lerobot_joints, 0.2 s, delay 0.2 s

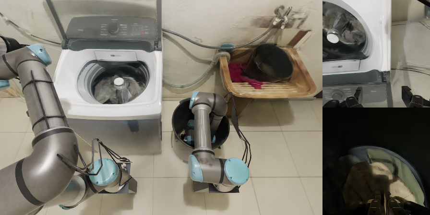R joints 83 8 97 -184 -88 20, 381 -203 120, -18 5 -98, 44 89 -4, 9. L joints 121 -97 95 -126 -115 28, 480 610 1142, 70 -7 -71, 11 99 0, 69. Camera -125 49 1681, 49 -1 -87, 0 -100 1
{"right_j1.pos": 83.1, "right_j2.pos": 7.6, "right_j3.pos": 97.4, "right_j4.pos": -184.0, "right_j5.pos": -88.3, "right_j6.pos": 19.8, "right_grip.pos": 10, "left_j1.pos": 120.8, "left_j2.pos": -96.8, "left_j3.pos": 94.6, "left_j4.pos": -126.3, "left_j5.pos": -114.9, "left_j6.pos": 28.3, "left_grip.pos": 79}

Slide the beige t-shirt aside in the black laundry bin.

{"right_j1.pos": 82.2, "right_j2.pos": 6.3, "right_j3.pos": 97.9, "right_j4.pos": -182.6, "right_j5.pos": -93.6, "right_j6.pos": 5.4, "right_grip.pos": 0, "left_j1.pos": 120.8, "left_j2.pos": -96.8, "left_j3.pos": 94.6, "left_j4.pos": -126.3, "left_j5.pos": -114.9, "left_j6.pos": 28.3, "left_grip.pos": 79}
